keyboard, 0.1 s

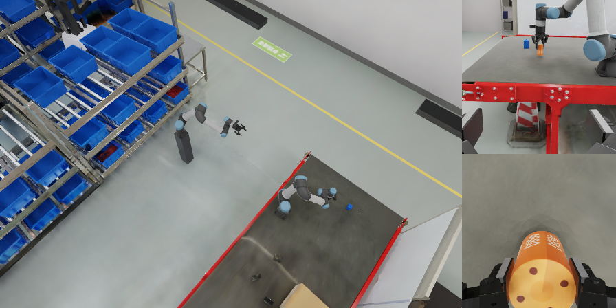R 1162 3334 1216, -1 100 0, -10 0 -100, 43. L 194 3095 2002, 77 16 -62, -62 0 -78, 85. Camera 3416, 1 88 48, 100 -1 0

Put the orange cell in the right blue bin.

R> a1 r6 w1 x40
